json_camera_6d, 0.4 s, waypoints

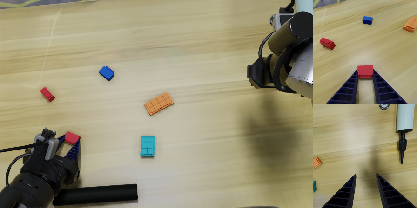R 232 -44 781, 0 2 100, 100 1 0, 44. L -199 83 888, 29 -59 76, 93 35 -9, 31. Camera 892, 0 -27 -96
{"right": {"position": [0.232, -0.044, 0.781], "rotation": [0.014, -1.000, 0.024, 1.000, 0.014, -0.005], "gripper": 0.044}, "left": {"position": [-0.199, 0.083, 0.888], "rotation": [0.209, -0.732, -0.649, 0.933, 0.349, -0.094], "gripper": 0.031}}

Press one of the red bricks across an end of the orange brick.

{"right": {"position": [0.232, -0.044, 0.781], "rotation": [0.015, -1.000, 0.024, 1.000, 0.015, -0.005], "gripper": 0.045}, "left": {"position": [-0.195, 0.079, 0.878], "rotation": [0.179, -0.753, -0.633, 0.938, 0.326, -0.122], "gripper": 0.000}}
